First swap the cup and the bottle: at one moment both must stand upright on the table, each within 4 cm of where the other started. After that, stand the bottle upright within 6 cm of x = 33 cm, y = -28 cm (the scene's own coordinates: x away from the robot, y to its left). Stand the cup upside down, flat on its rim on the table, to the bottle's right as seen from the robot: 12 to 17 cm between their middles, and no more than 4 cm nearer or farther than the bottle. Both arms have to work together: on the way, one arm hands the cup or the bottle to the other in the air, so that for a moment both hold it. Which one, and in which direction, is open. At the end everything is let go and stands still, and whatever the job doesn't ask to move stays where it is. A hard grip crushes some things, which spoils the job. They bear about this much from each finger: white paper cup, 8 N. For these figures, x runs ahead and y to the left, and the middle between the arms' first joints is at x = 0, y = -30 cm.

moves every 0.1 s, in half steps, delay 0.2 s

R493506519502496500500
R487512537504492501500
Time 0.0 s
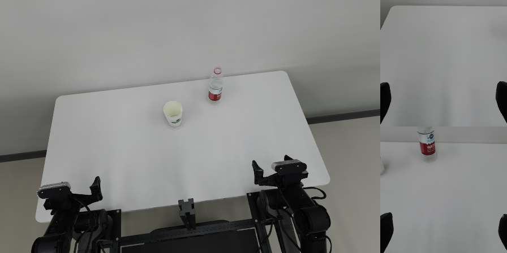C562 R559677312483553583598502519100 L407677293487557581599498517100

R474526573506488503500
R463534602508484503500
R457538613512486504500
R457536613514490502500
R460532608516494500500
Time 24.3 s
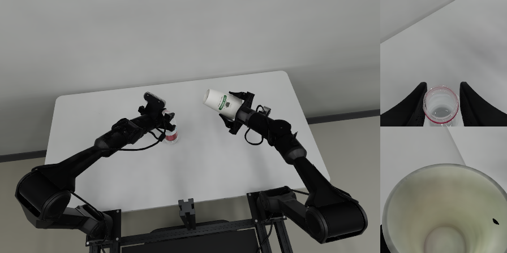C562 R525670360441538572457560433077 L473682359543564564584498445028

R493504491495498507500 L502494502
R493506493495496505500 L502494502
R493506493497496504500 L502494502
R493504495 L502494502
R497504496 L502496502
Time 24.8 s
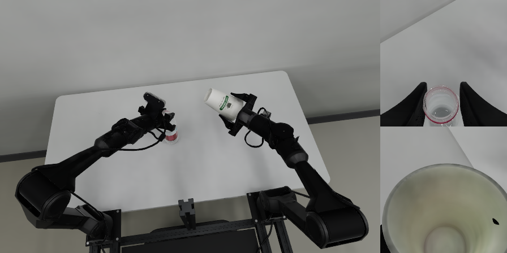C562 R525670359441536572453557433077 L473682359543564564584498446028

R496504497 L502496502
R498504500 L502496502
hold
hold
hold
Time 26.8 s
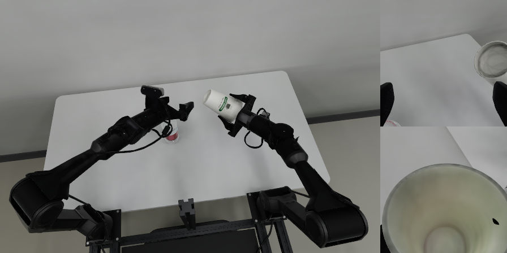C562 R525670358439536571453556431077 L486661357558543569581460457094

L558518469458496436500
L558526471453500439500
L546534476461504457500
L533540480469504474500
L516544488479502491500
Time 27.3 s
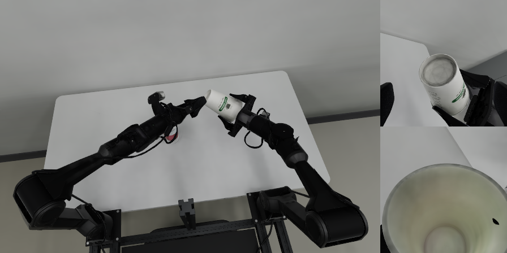C562 R525670358439536571453556431077 L499655352573522565550418472094

L507548493484500502500
L503550496489500509500
L501552496489500511500
L498550498491500511500
L498550498491500511500
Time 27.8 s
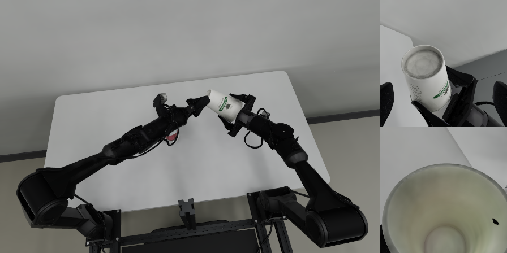C562 R525670358439536571453556431077 L502654350576517563539411477094

L498544498491500509500
L498530498493500507500
L498516500
L498506500
hold
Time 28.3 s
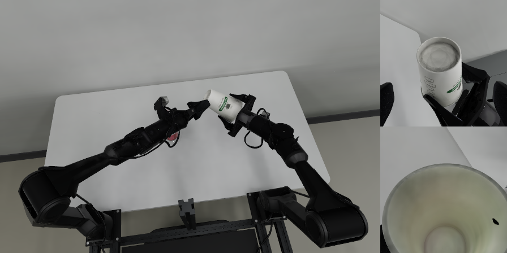C562 R525670358439536571453556431077 L502659350575522562542411481094

hold
hold
hold
L516502516500500498495
L530506532500498498495
L557508558499498496495
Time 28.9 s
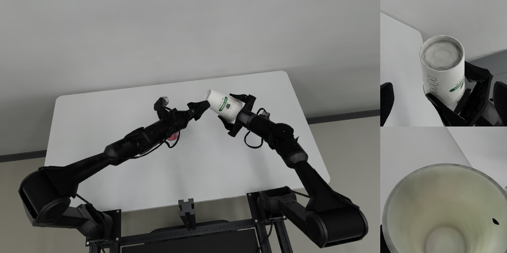C562 R525670358439536571453556431077 L502660350575524561543412482093

L575506576501498494495
L564500563501498494495
L545498544501498494495
L523492521501498496495
L511486509503500496495
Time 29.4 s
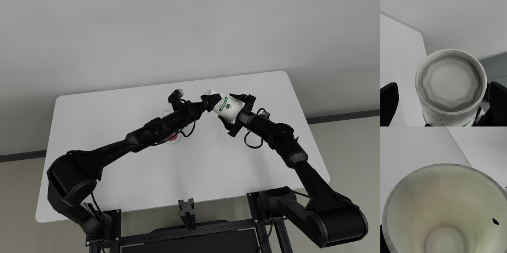C562 R525670358439536571453556431077 L513665361575525562543411484084

L506486503503500496495
L504486503503500496495
L504486503503500496495
L504486503502500498495
L504488503502500498495
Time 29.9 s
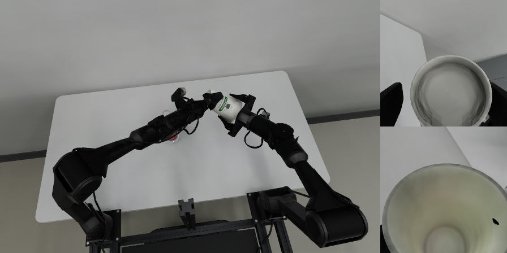C562 R525670358439536571454556431077 L515666362574525562543411484075

L502492502502500498495
L500496500502500500495
L500498500500500500495
L500498500500500500495
L500500500500500498495
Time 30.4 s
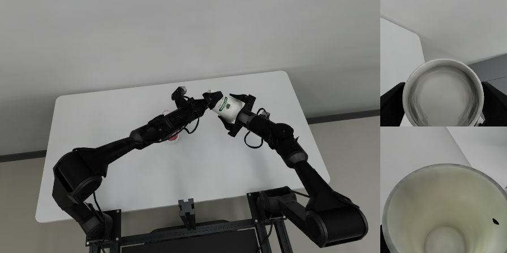C562 R525670358439536571454556431077 L515664363575524562542411483066

L500500500498500498495
L500500500500500500495
R500498498500500500523 L500500500500500500495
R500498498500500500523 L500500500500500500509
R507496495500500500513
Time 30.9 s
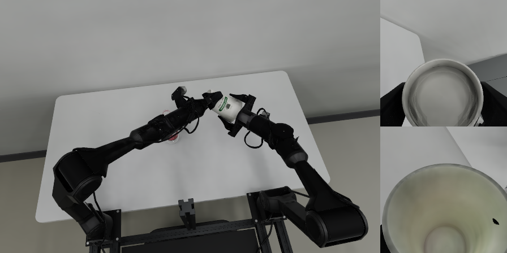C562 R525670358439536571453556431081 L515664363575523562542411483063

R512492487
R531478464502498502500
R548466440502494502500
R551470418503490492500
R545478403505488480500 L500502500
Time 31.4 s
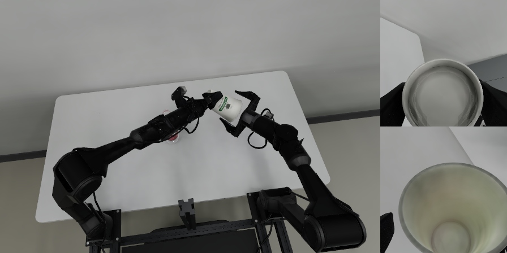C562 R529667356440534572451555433098 L515664363575523562542411483064

R522502406511480461500 L498522500500502518500
R503518416519472446500 L498540500500502534500
R493530427527466435500 L492568501501502557500
R495534433531464429500 L488586502503502573500
R500536437534464428500 L483598504509500582500
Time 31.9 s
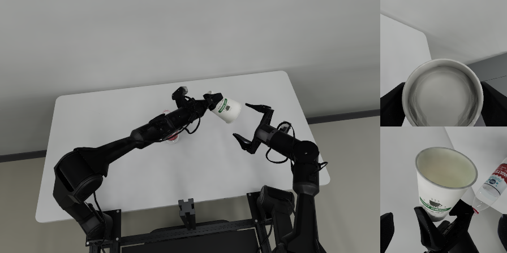C562 R535664339439539569470569434098 L515667363572531562550415483064

R504536442533464430500 L479602505513500584500
R506530454526472443500 L477600509519498583500
R506524469520478458500 L474596511524498582500
R508514485511490475500 L474592511526498578500
R507508495508496487500 L476588511529498572500
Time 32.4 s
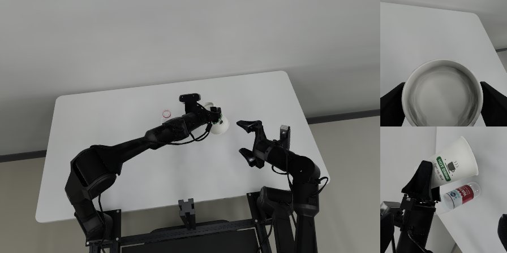C562 R535669328443551564518584449098 L512687363548560564586455477064

R504504499505498493500 L481580510523498553500
R504502501503500494500 L483574510517498537500
R504502501 L487558508512496520500
R506502503 L487550504507496511500
R505500505 L486536502503496506500
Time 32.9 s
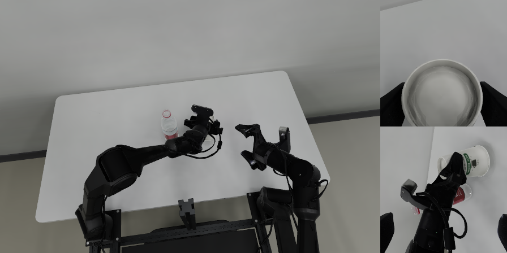C562 R535671326444554563525584451098 L510704364526565572595495470064

L488524500
L488512500
L490506501
L490504501
L490504501
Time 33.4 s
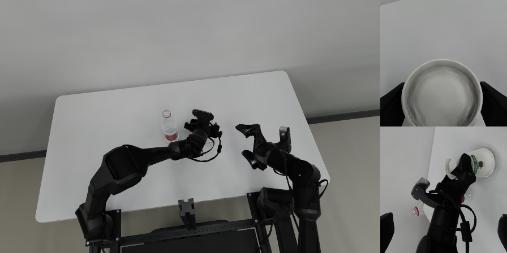C562 R536671326446554565526584452098 L510710364524564573596498471064

L490504501
L490504501
L492504501
L492504501
L492502501
L494502499
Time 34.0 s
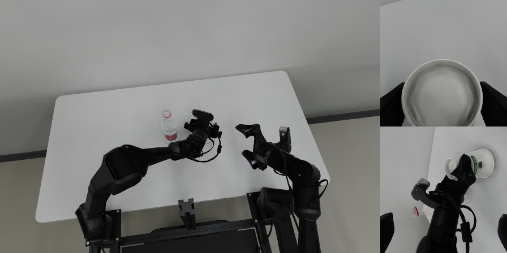C562 R536671326446554565526584452098 L509710364523564573596498471064

L496502499
hold
hold
L498500500500500500529
L498500500500500500529
L500492498500500498517
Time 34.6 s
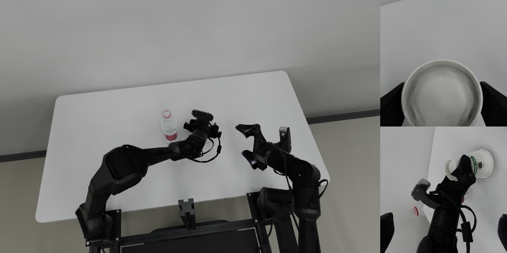C562 R536671326446554565526584452098 L509711364522564573596499472069

L503482494
L495454473
L490426454
L474408420500512498500
L461404398498522498500
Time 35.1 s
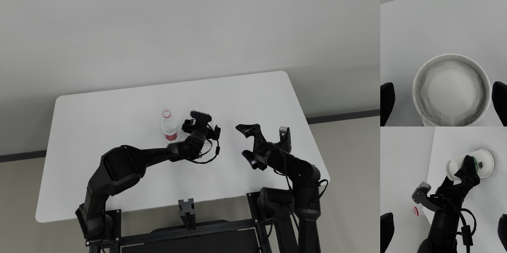C562 R536671326446554565526584452098 L506709362521565573596500473092

L441420383498536498500
L431434378500544498500
L413444392500540498500
L401446408500532498500
L384444432500518498500
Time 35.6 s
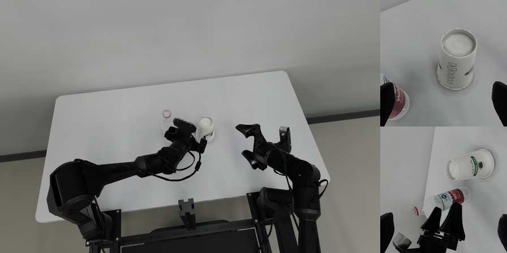C562 R536671326446554565526584452098 L492693342531566569591501458092

L370446449499506496500
L366450458501496494500
L370452463501494494500
L401464471503494494500
L432474479503496496500
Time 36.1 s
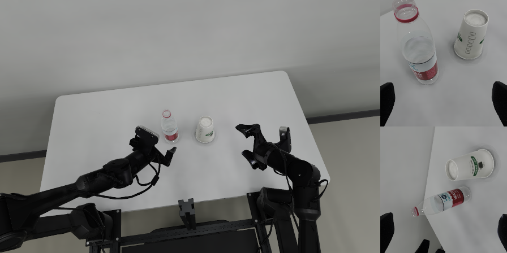C562 R536671326446554565526584452098 L466682329537565567588500452092

L469484488
L491488495
L502490498
L506490501
L506490501
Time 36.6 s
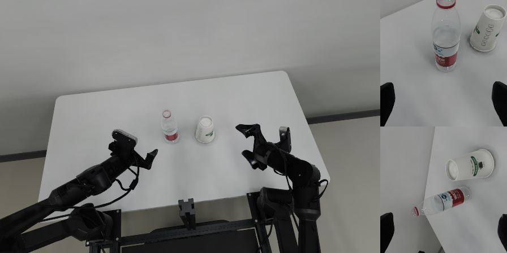C562 R536671326446554565526584452098 L454679325534565568589500455092

L506490501
L506490501
L506490501
L506492501
L506492503
L504494503
L504494503
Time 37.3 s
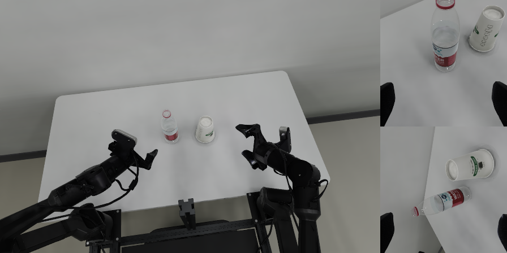C562 R536671326446554565526584452098 L454679325535564568589499455092

L502496500
hold
hold
hold
hold
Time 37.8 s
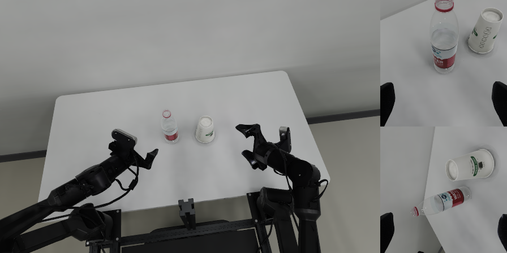C562 R536671326446554565526584452098 L454678325536564568589499455092

hold
hold
hold
hold
hold
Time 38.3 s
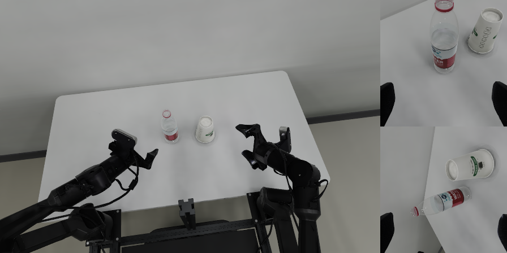C562 R536671326446554565526584452098 L454678325536564568589499455092

hold
hold
hold
hold
hold
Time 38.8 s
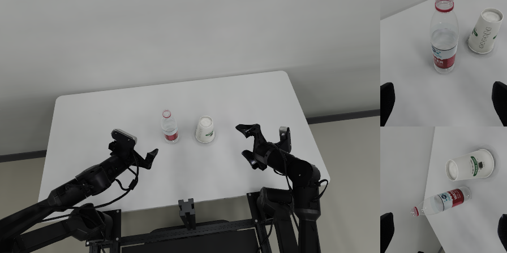C562 R536671326446554565526584452098 L454678325536564568589498455092

done
